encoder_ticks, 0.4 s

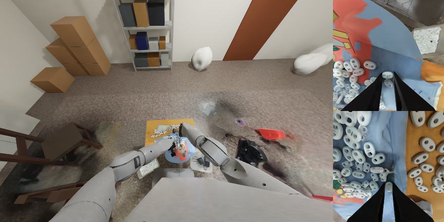R joints -31 1 44 15 41 -17 43, 506 -95 14, -6 0 -100, 99 -14 -6, 16. L joints 24 17 -79 -53 -64 -14 45, 373 36 14, -2 -4 -100, -35 94 -3, 23. Torso joints -170. Base. Camera 163 60 1072, 54 1 -84, 0 -100 -2
1700,2058,2552,2214,2514,1858,2539,16,2323,2241,1146,1441,1317,1887,2559,23,-170,0,0,2048

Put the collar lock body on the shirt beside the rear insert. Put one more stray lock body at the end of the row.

1692,2055,2581,2203,2479,1868,2536,4,2323,2241,1146,1441,1317,1887,2561,12,-170,0,0,2048
